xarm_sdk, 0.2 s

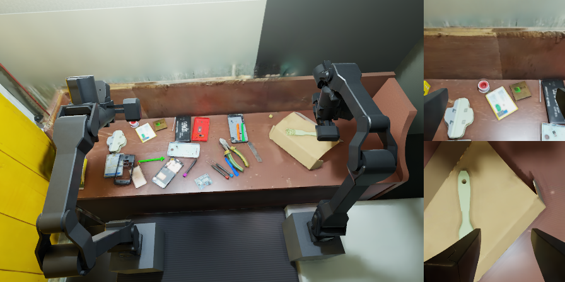R 309 -356 160, -6 -17 -98, -98 20 3, 41. L 352 314 295, 78 1 -62, 0 -100 -2, 86. Camera -138 41 854, 52 -2 -85, -7 -100 -2
right.set_servo_cartesian([309.0, -355.5, 160.1, 178.4, -10.2, -101.1])
right.set_gripper_position(401)
left.set_servo_cartesian([352.4, 313.8, 294.8, -178.4, -51.6, -1.2])
left.set_gripper_position(850)

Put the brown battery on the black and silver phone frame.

right.set_servo_cartesian([312.4, -355.8, 157.2, 178.7, -10.1, -101.4])
right.set_gripper_position(396)
